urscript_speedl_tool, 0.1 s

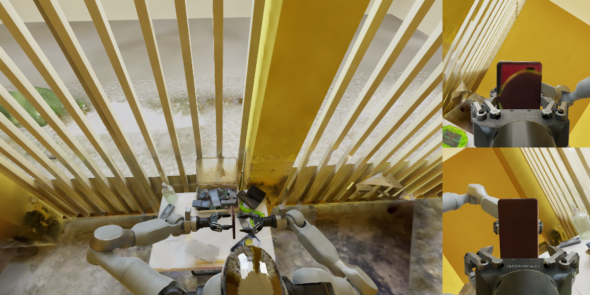R 62 1071 391, -100 0 -5, -5 49 87, 97. L 31 1051 400, 100 0 6, 5 -49 -87, 80. Camera 1333, -2 76 65, 100 3 0

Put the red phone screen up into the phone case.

speedl(in_tool([0.001, -0.004, 0.034, 0.00, 0.00, 0.00]), a=5) # right
rq_move(13) # right
speedl(in_tool([0.000, 0.000, 0.000, 0.00, 0.00, 0.00]), a=5) # left
rq_move(156) # left
